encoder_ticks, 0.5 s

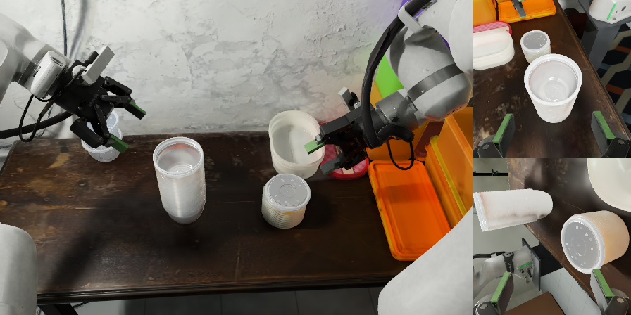R joints 14 6 -27 -142 57 103 -59, 389 -189 165, -15 85 -51, 10 -50 -86, 91. L joints -79 -64 80 -142 14 119 88, 398 179 260, -19 -75 -64, -97 25 -1, 91. Camera -189 15 829, 67 -4 -74, -6 -100 1
2205,2117,1744,432,2696,3216,1378,91,1153,1317,2964,434,2206,3398,3048,91

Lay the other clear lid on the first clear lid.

2200,2066,1740,426,2669,3193,1421,91,1149,1313,2964,435,2191,3397,3050,91
